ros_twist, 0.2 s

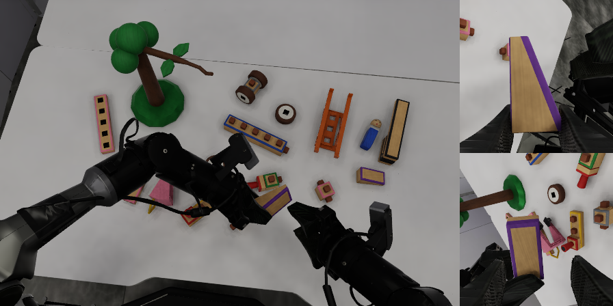R 233 -122 254, 54 60 -59, -51 -33 -80, 47. L 247 -54 228, -13 -77 -63, -73 -36 59, 32. Camera 108 -23 870, 34 5 -94, 15 -99 0

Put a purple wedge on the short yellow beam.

right_twist: {linear: {x: 0.000, y: 0.000, z: 0.000}, angular: {x: 0.00, y: 0.00, z: 0.00}}
right_gripper: {position: 0.047}
left_twist: {linear: {x: 0.002, y: 0.002, z: -0.003}, angular: {x: 0.01, y: 0.00, z: 0.02}}
left_gripper: {position: 0.020}
